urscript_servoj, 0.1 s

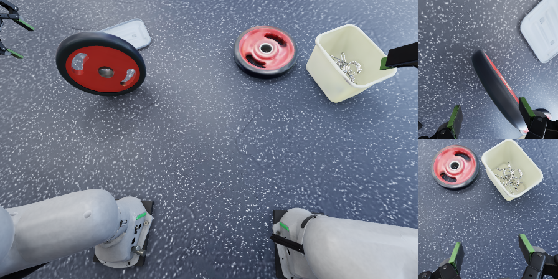R joints -4 -64 -8 -160 -4 127 -6, 350 -371 414, 51 -1 -86, -1 -100 1, 87. L joints 19 -1 16 -115 -16 113 -38, 479 573 318, 14 -22 -96, 97 -14 18, 88. Camera 70 -12 717, 33 5 -94, 7 -100 -3
servoj([-0.0666, -1.1160, -0.1424, -2.7937, -0.0660, 2.2160, -0.1103]) # right
rq_move(1) # right
servoj([0.3387, -0.0158, 0.2786, -2.0157, -0.2837, 1.9733, -0.6546]) # left
rq_move(0) # left

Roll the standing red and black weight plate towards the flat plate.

servoj([0.3527, 0.0586, 0.2921, -1.9462, -0.3447, 1.9139, -0.7619]) # left
